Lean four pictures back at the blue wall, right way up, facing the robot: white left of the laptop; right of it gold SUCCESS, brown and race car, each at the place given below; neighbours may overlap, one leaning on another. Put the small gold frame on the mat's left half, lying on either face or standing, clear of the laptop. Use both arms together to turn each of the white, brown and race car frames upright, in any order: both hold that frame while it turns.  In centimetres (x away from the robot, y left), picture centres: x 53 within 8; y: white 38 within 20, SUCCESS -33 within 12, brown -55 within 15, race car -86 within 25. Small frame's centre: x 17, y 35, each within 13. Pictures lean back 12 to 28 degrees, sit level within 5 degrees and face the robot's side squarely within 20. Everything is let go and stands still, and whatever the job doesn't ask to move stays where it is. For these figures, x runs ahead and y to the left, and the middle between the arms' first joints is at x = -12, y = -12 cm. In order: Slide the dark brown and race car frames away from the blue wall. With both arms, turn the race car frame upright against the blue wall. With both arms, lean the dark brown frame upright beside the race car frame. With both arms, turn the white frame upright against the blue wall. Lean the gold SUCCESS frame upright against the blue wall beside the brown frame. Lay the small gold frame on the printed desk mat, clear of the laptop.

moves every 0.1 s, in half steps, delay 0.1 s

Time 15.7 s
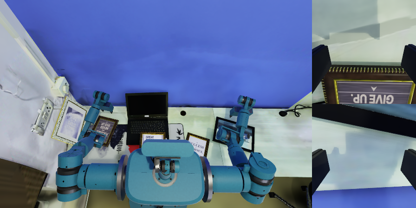C558 R672819419505599515402502520072e628755344 L396817430501599511597501477072e388755347

R534498510502526502500
R517500505502512502500
R504498501
hold
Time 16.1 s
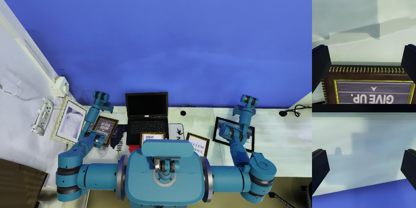C558 R677819420506599516405501532072e631753346 L396817430501599511597501477072e388755347

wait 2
R499524494 L504522497500504500500
R500546490498500498500 L507544495502506500500
R500548488 L504546491
R499542492 L500542490
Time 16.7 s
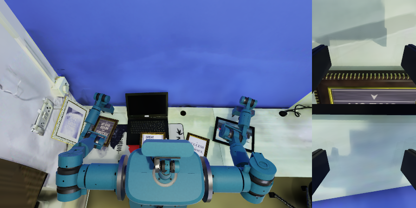C558 R677825420507599516405501531072e631755344 L396824429502599512597501474072e388757345

R495528485 L497528484
R492516477 L494516477
R489508465 L491508463
R486504456498500500500 L489504451498498500500
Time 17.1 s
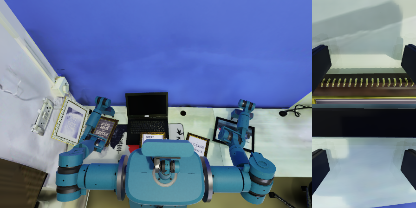C558 R676829415507599515405502532072e629759340 L397829424503599512596501474072e387761340

R478504435496500501500 L482504428494496501500
R472502418496500503500 L479502408494494501500
R469502410496502503500 L477502401492494501500
R468502406494502501500 L478502396490494502500
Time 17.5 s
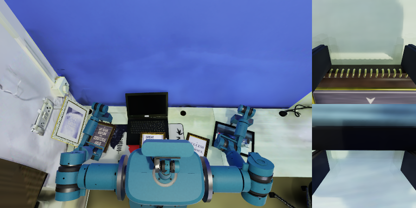C558 R670829398505599513405501532072e623769329 L392829405501600507597500477072e383769327

R468504406 L480502396490494502500
R468504404494500501500 L480502396490494502500
R468502404494500503500 L482502395490494502500
R466504405494500503500 L484502393490494502500
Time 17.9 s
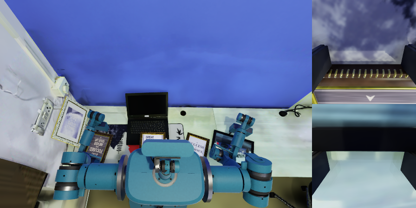C558 R663830378504600508405501532072e616777315 L388829382500600499598500482072e380774312

R468502408 L485500397490494502500
R469502412496500501500 L485500399490494500500
R473502424494500501500 L490500412492496500500
R478504439 L493502430494496501500
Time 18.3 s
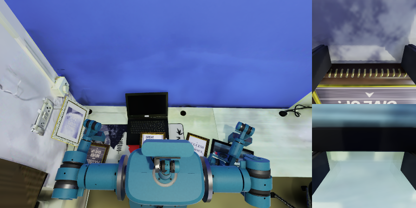C558 R656830359503600505406501533072e609782303 L385829361499600492599499486072e379778298

R482502450496500501500 L494502444494496501500
R486502460 L495500452e516510468
R493490483 L499488484e521508494
R498476500 L504476511
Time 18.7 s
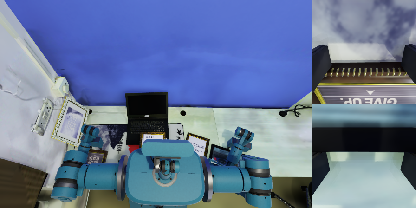C558 R653830350502600502406501533072e607784297 L383829351499599488599500488072e380779293

R512460508508494490500 L509466535
R520448508517488481500 L514460550
R525456501527478469500 L516448562506500499500
R530466498537470456500 L517440570510500498500
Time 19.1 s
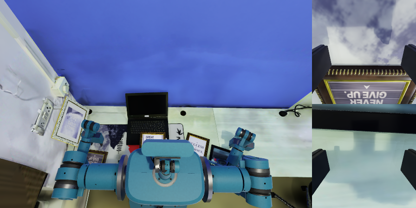C558 R658819353516597517404512525072e605784287 L385819361499599490599500488072e382778302

R526476479536466454500 L516446564510500498500e528490562
R520484466533466457500e480480298 L514454554510500498500e528492552
R512486447531464460500e485450273 L514462544509498496500
R503486428529460460500 L511466539507498497500
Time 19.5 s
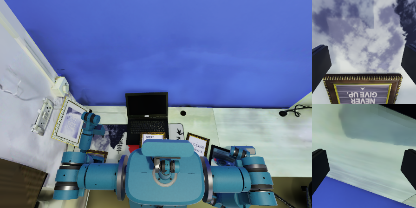C558 R663813349538577552409541506072e599778250 L389809373501600497599499488072e386776313

R495486411527460460500 L504482522
R495484397527458460500e494362298 L501494506
R487488378521458459500e505352332
R479486368520456457500
